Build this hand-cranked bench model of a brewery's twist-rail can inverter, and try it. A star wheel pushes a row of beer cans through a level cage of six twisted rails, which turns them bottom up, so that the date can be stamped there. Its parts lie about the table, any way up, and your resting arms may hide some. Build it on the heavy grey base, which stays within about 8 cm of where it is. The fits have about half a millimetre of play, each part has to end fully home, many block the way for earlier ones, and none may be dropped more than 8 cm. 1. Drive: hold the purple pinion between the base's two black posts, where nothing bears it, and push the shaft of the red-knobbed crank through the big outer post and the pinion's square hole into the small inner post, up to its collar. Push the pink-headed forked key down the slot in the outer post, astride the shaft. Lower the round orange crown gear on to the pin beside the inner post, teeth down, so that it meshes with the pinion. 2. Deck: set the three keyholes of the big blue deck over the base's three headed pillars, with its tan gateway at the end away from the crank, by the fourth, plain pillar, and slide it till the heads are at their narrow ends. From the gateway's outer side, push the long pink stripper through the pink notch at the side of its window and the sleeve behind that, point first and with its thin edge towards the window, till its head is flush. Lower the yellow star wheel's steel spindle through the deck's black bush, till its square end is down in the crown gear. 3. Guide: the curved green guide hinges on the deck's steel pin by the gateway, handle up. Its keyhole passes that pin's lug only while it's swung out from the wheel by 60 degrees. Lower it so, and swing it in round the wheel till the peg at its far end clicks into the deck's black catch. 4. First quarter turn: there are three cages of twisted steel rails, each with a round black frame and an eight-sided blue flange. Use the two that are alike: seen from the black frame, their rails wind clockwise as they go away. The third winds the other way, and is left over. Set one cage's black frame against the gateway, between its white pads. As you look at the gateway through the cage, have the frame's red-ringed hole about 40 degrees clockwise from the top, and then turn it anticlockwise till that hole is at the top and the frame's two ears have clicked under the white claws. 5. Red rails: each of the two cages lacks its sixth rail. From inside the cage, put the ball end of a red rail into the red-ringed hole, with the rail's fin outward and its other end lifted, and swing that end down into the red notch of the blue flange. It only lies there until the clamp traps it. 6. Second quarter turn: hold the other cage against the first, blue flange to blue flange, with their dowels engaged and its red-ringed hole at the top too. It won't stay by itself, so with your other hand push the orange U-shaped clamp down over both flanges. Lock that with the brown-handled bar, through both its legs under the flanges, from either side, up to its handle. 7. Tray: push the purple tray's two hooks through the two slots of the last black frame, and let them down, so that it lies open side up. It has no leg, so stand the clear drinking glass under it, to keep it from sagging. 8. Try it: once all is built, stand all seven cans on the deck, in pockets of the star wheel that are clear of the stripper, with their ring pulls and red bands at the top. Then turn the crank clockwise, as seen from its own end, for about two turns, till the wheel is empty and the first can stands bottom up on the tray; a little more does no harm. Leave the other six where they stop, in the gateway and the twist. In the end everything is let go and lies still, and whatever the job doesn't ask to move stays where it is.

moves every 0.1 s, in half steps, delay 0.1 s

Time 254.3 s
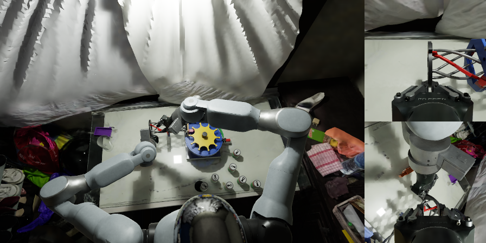C563 R471749355445583510432448552029e594664325 L455785371495579561600500508007e383715274

R536510456485518497500 L506498500
R538516449479524497500 L506498500
R530528451476526499500 L506498500
R516536457477526504500 L506498500
R504546465475526505500 L506498500
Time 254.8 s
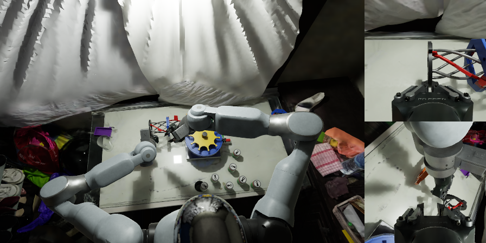C563 R479753344448585507445461574029e602666323 L455785371495579561600500508007e383715274

R499550467475526505500 L506498500
R488556473477526507500e495530510 L504498499
R481560477477526507500e488526510 L504498499
R476568484478524505500 L506498500
R470568486478522508500 L506498500
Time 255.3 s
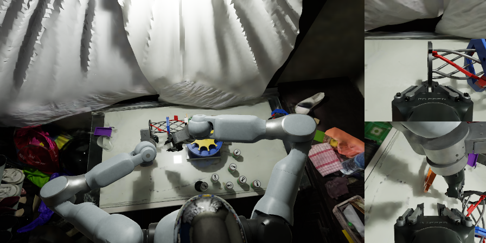C563 R475765337444583502467476591029e602675325 L455785371495579561600500508007e383715274

R478548492484516506500e479518512 L504498499
R473544499485514504500e469504513 L504498499
R465550506487514506500 L506498500
R466558503484514506500 L506498500
R482538500490508503500e472502510 L504498499
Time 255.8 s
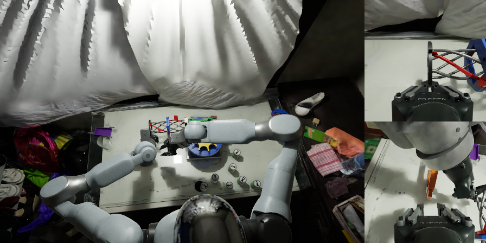C563 R467777336439579498482489598029e596684328 L455785371495579561600500508007e383715274

R483526504493508504500e472486508 L504498499
R484526509494508502500 L506498500
R484530506493506504500 L506498500
R486526502493506504500 L504498499
R488520502494506502500e478494505 L504498499
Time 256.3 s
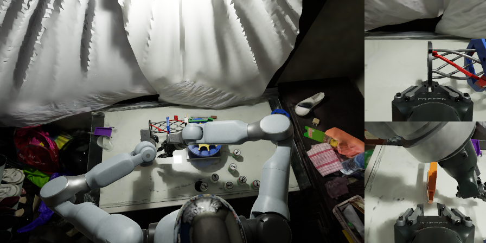C563 R462784336436577496489496599029e591687330 L455785371495579561600500508007e383715274

R488516502e477486507 L506498500
R495514507500502500500 L506498500
R495512507498504501500 L504498499
R493512504496504501500 L504498499
R491512502e485498504 L504498499
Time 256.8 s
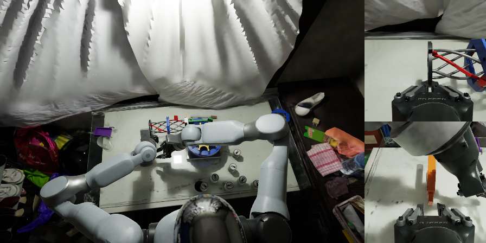C563 R459787337434575495492499600029e588687331 L455785371495579561600500508007e383715274

R493508501498502501500e487494503 L506498500
R500506503 L506498500
R501502504 L504498499
L504498499
L504498499
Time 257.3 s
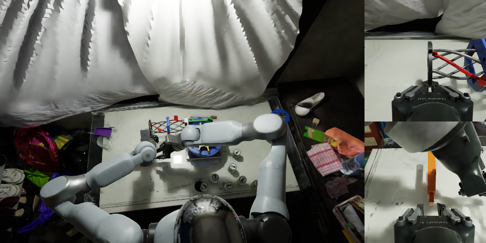C563 R458789336434575495493501600029e586688332 L455785371495579561600500508007e383715274

L504498499
L506498500
L506498500
L504498499
L504498499
R487514500 L504498499
R477524501 L504498499
R479526497 L506498500
R486522499 L504498499
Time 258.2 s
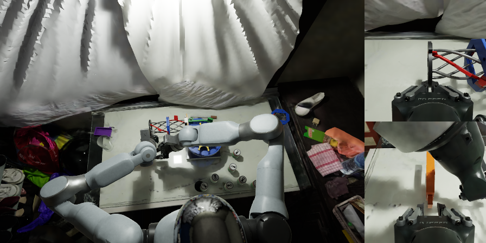C563 R455791337434575495493500600029e584689332 L455785371495579561600500508007e383715274

R487518500 L504498499
R487516498 L506498500
R490514498500502500500 L504498499
R493514498 L504498499
R492512496e486500502 L506498500
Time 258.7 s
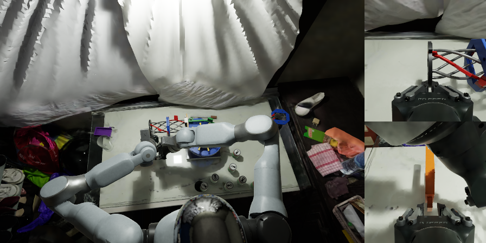C563 R452795337434575496494500600029e580692333 L455785371495579561600500508007e383715274

R495508497e486494502 L504498499
R496508498 L504498499
R496508501 L506498500
R496506498 L504498499
R499504498 L504498499
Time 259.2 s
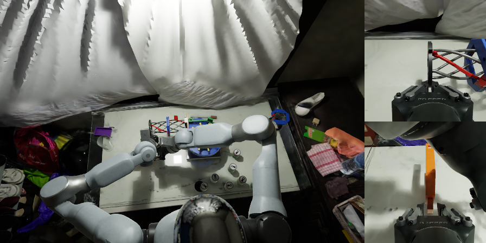C563 R451797337434575496494500600029e578692333 L455785371495579561600500508007e383715274

R499502498500500500472 L506498500
R500502497500500500472 L504498499
R500502497497500500482 L504498499
R500502497497500500489 L504498499
R500502497500500500489 L504498499
